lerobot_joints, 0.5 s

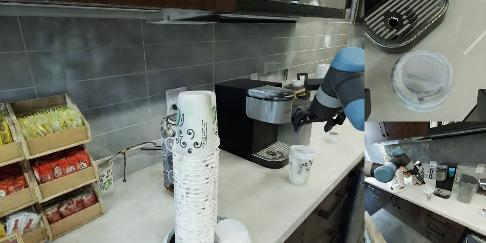R joints -216 -90 111 -145 -92 2, 549 -249 229, 44 -37 -82, -64 -77 1, 85. Camera 166 507 525, 80 -51 -32, -56 -83 -4
{"j1.pos": -216.4, "j2.pos": -89.9, "j3.pos": 110.7, "j4.pos": -145.4, "j5.pos": -91.9, "j6.pos": 2.4, "grip.pos": 100}

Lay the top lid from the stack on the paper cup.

{"j1.pos": -216.2, "j2.pos": -90.2, "j3.pos": 110.8, "j4.pos": -145.2, "j5.pos": -92.0, "j6.pos": 2.5, "grip.pos": 100}
